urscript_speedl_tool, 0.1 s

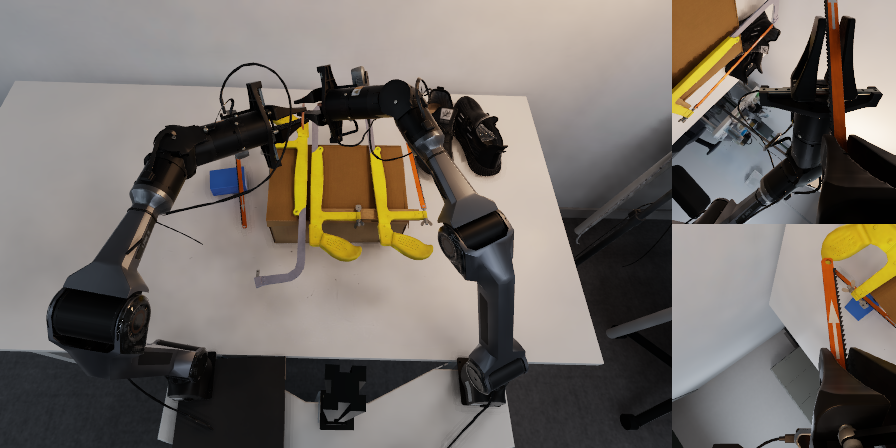R -54 590 576, -79 48 38, 19 78 -59, 17. L -54 525 491, 81 21 55, -19 -79 58, 12. Camera 886, 2 89 46, 100 -2 0

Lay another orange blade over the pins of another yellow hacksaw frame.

speedl(in_tool([-0.002, 0.004, 0.002, 0.01, -0.03, 0.01]), a=5) # right
rq_move(255) # right
speedl(in_tool([-0.004, -0.008, -0.001, 0.00, 0.00, 0.00]), a=5) # left
rq_move(255) # left
